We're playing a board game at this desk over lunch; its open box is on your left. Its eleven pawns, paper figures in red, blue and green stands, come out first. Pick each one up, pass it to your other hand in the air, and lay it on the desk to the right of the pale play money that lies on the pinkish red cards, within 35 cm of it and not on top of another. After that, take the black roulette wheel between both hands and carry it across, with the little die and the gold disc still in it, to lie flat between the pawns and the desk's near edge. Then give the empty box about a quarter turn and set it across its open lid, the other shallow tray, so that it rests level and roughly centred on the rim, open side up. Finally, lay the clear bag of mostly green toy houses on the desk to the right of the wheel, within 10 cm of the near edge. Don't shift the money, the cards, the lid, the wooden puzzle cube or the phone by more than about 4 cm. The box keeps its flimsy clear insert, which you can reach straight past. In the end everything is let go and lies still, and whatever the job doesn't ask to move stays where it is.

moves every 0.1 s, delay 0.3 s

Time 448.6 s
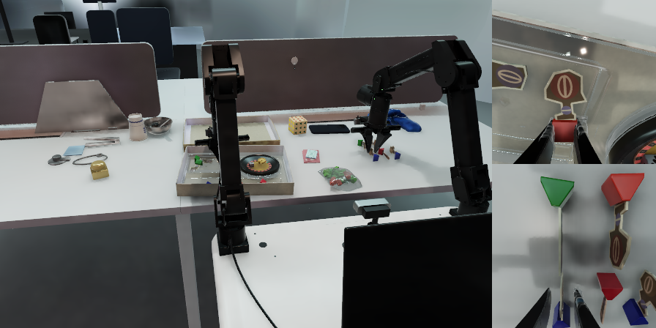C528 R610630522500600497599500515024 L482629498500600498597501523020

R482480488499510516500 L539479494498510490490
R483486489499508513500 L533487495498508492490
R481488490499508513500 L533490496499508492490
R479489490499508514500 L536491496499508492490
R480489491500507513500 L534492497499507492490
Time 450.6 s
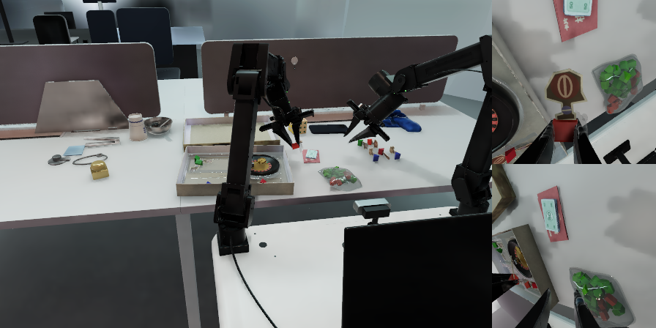C528 R580613502435575512570565471024 L542614494539590482587458475020

R484493498501504510500 L521497498499506493490
R487494500501504509500 L517497498499505494490
R490496501500504509500 L514497497499505495490
R491496502501503508500 L513497497499504495490
R491495501501502508500 L511497497499504495490
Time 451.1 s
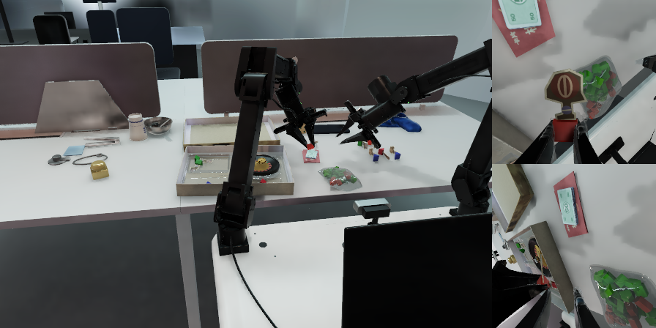C528 R573613500427566518558574466024 L551615494545586478581450468020

R491495500501502507500 L511497497499503495490
R492496500501502507500 L511497497499504496490
R492495501501502507500 L511497498499504496490
R494495502501501505500 L507497498498502497490
R496495501501500503500 L504497497498501498490
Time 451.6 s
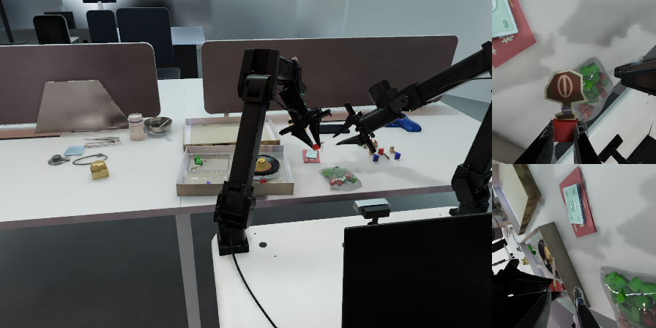C528 R571614500423560522550578462024 L555615494548584475576446464020

R497496500 L503496498
R497496500 L503497498
R498497500 L503497498
R498497501 L503497497
R499497500 L502498498
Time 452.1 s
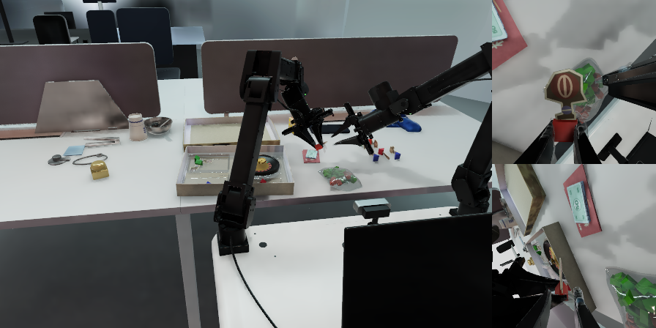C528 R570614500422557523547579461024 L557615494548583474575445463020

L501498499
hold
hold
hold
hold
